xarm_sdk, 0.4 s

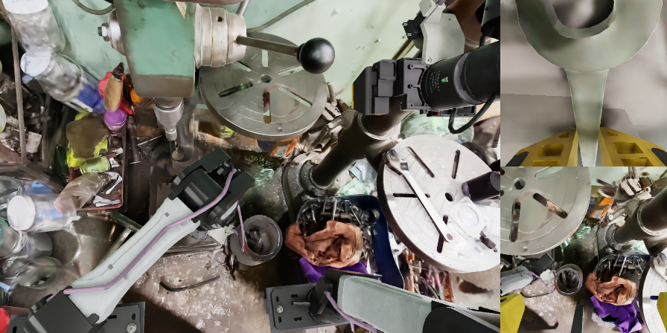R 271 -263 699, 47 -1 -88, 1 -100 2, 94. L 257 16 58, 15 32 -94, -90 44 1, 14. Camera 21 39 1013, 41 -21 -89, -10 -98 19
right.set_servo_cartesian([270.7, -263.1, 699.1, 179.0, -28.0, 0.8])
right.set_gripper_position(850)
left.set_servo_cartesian([257.4, 16.4, 58.5, 179.4, 20.4, -116.6])
left.set_gripper_position(130)

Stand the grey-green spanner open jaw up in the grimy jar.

left.set_servo_cartesian([241.0, 17.5, 91.2, 177.6, 16.9, -119.1])
left.set_gripper_position(0)
